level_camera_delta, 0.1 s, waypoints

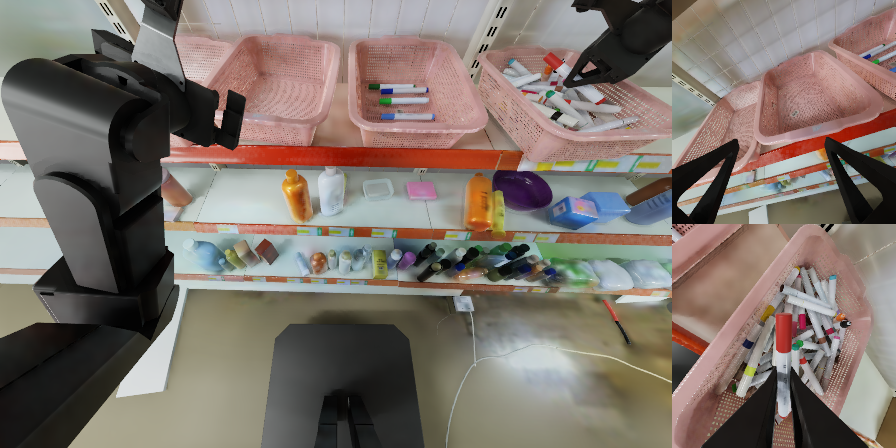R 431 203 417, 9 87 49, 72 -40 57, 12. L -188 167 312, 0 37 93, 91 39 -16, 99. Base. Camera 338, 0 87 50, 100 0 0

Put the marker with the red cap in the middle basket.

R499500500500500500488 L500500500500499501500 B500500500
